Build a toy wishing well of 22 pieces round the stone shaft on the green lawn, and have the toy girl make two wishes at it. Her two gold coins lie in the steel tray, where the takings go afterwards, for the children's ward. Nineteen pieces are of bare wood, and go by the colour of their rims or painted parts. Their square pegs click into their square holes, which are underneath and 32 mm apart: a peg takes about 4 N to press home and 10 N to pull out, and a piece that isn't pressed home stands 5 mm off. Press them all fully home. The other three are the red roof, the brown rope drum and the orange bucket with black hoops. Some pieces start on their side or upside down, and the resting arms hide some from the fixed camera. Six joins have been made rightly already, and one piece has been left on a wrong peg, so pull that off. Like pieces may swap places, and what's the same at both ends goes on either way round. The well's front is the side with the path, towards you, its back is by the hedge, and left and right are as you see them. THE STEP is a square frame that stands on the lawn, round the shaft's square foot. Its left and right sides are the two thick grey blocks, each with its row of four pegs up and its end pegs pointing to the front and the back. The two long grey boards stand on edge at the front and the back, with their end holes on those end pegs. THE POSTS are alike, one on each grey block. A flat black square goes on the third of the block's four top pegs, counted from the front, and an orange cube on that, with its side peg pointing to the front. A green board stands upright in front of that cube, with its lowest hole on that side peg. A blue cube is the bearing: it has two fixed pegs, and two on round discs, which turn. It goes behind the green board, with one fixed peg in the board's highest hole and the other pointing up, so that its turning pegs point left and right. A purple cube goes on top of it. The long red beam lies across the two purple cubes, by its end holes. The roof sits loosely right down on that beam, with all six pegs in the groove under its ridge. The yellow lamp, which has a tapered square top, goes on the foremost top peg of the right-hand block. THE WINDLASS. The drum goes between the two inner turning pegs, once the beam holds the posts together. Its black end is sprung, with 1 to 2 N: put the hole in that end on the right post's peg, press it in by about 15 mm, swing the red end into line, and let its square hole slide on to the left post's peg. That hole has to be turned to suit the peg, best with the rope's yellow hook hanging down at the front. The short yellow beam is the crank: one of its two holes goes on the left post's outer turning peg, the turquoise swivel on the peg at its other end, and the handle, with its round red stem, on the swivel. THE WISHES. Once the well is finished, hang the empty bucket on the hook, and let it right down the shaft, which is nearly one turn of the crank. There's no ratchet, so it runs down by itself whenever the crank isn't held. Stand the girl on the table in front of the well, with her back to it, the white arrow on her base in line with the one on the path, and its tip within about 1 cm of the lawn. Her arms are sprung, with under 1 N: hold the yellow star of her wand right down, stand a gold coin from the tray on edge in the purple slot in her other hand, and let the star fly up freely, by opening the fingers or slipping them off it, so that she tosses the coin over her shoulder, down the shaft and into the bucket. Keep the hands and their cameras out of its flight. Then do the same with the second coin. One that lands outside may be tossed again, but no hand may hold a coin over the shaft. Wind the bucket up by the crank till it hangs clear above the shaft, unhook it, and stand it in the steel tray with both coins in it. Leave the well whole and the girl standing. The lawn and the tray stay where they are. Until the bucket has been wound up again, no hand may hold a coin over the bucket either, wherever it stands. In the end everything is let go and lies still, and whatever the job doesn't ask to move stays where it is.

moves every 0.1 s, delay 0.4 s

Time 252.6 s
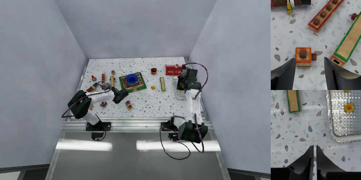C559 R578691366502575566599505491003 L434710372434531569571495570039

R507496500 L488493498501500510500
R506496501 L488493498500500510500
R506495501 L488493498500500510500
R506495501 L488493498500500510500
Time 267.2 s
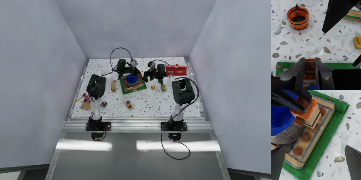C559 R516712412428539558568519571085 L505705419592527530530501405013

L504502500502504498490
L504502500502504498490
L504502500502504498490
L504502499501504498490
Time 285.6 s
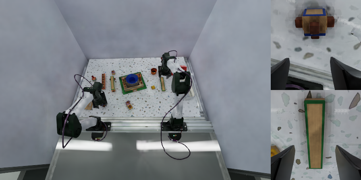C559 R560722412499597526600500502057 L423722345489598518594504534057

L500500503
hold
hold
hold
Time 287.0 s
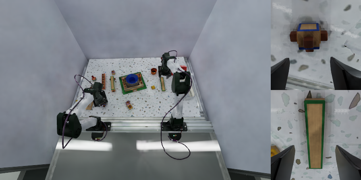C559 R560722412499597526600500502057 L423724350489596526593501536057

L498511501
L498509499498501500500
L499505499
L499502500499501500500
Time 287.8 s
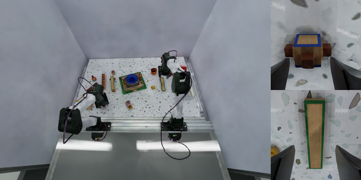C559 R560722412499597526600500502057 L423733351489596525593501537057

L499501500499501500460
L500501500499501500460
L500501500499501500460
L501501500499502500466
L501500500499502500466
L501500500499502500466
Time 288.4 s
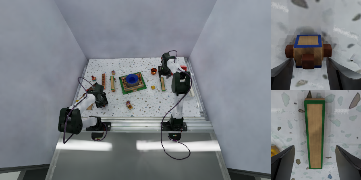C559 R560722412499597526600500502057 L423733351489596525593501537040

hold
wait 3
L500489496498501500490
L499478492496501501490
L509462499496505501490
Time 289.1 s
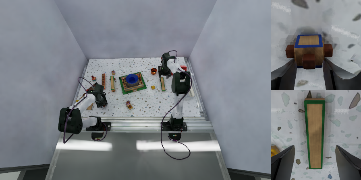C559 R560722412499597526600500502057 L423733351489596525593501537035

L519448510498509501490
L541445526501517500490
L558451533502522499490
L573465530501525499490
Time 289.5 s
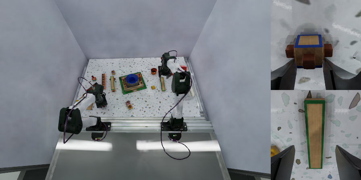C559 R560722412499597526600500502057 L423731349488597522593503536035

L580473526501525499490
L585481517502524499490
L588486511502523498490
L589492500502522498490
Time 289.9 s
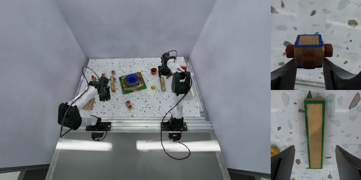C559 R560722412499597526600500502057 L436717359494596527599502515035

L590495495503521497490
L589501487503520497490
L589505482504519496490
L582510480504516494490
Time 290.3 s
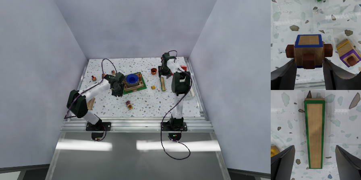C559 R560722412499597526600500502057 L464713364502596527599502484035

L576513479504514493490
L557517483504509494490
L544520487504506494490
L524518492502502496490
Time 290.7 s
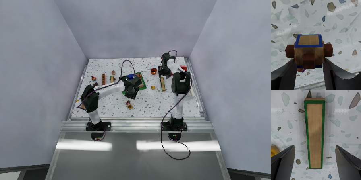C559 R560722412499597526600500502057 L490717358509596525591503458035

L509517495501499498490
L501511497
L499508497
L502502499501497499490
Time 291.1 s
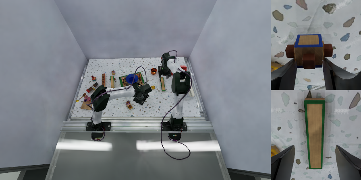C559 R560722412499597526600500502057 L505726351513596524584502445035

L503500499501497498490
L502500499501497499490
L501500498501497499490
L501500498
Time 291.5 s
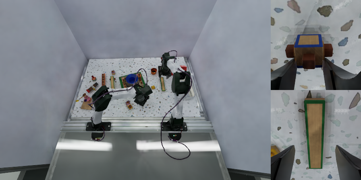C559 R560722412499597526600500502057 L506729350514596524583502445035

L501500498
L501499498
L502499498
L501499498
L501499498
L501499498
L501499498
L501499498
L501499498
L502499498
L502498499
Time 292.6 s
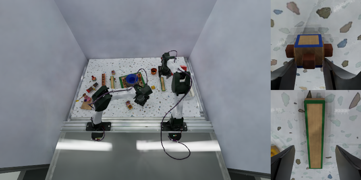C559 R560722412499597526600500502057 L506730350514596524584501445035

L501498500
L501498500
hold
hold
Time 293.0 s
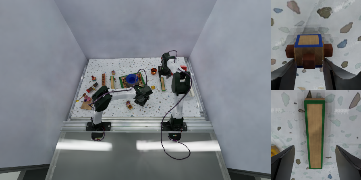C559 R560722412499597526600500502057 L506730350514596525585502447035

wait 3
L502501500
L503503500500502499490
L503506500
L502508500
L500510500
L499511500
L497511498498501502490
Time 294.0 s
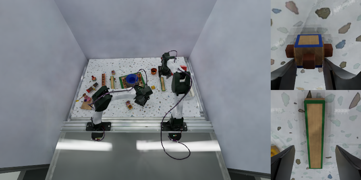C559 R560722412499597526600500502057 L507730350514596525585501447035

L495511497498501503490
L496509498498501503490
L496508498498501502490
L497507498498501502490
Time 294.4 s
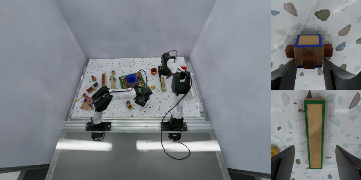C559 R560722412499597526600500502057 L507732350515595526585501447035

L497507498498501502490
L498506498
L498506498
L498506499
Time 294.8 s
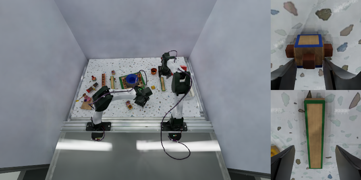C559 R560722412499597526600500502057 L507733349514596525585501447035

L498505499
L498505498
L498505499
R499506505502499501500 L498505499
R498512509504499501500 L498505499
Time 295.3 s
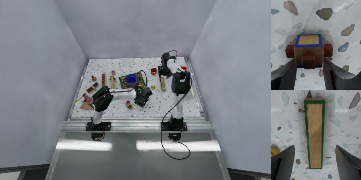C559 R560722412499597526600500502057 L506733349514596525585501447035

R498519510504499501500 L498505499
R498522512504499501500 L498505499
R498522512503499501500 L499505499
R498523510 L498505499
R498525507 L498505498
R499527505499499500500 L499504499
R499524504 L499504499
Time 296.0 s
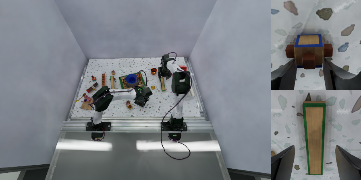C559 R560726412499596527600500502057 L506733349514596525585501447035

R499520503498499500500 L499504499
R499515503 L498504499
R499511504 L498504499
R499510504 L499504499
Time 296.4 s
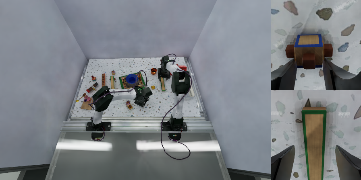C559 R560730413499596528600500502057 L506733349514596525585501447035

R499510505 L498504499
R499509505 L498504499
R499509505 L498504499
R499508505 L499504499
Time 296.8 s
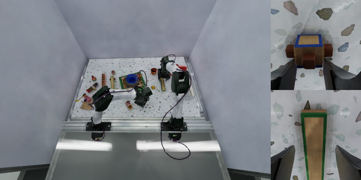C559 R560732413499596527600500502057 L506733349514596525585501447035

R499507505 L499504499
R499506505 L498504499
R499501506 L498504499
R499497507 L499504499
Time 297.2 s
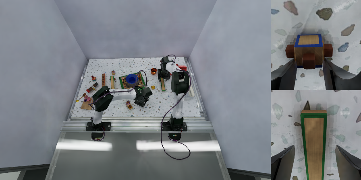C559 R560732412499596527600500502057 L506733349514596525585501447035

R499497507 L498504499
R499497507 L499504499
R499497507 L498504499
R499497507 L498504499
